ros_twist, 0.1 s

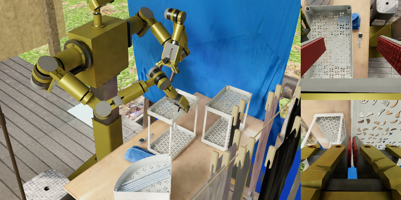R 521 76 291, 4 62 -79, -100 7 0, 2. L 359 104 417, -3 -42 -91, -100 7 -1, 80. Camera 1217 -1297 1401, -46 68 -56, 83 56 0

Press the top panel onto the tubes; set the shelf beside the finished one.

right_twist: {linear: {x: -0.008, y: 0.012, z: 0.002}, angular: {x: 0.03, y: 0.00, z: 0.01}}
right_gripper: {position: 0.000}
left_twist: {linear: {x: 0.000, y: 0.000, z: 0.000}, angular: {x: 0.00, y: 0.00, z: 0.00}}
left_gripper: {position: 0.083}
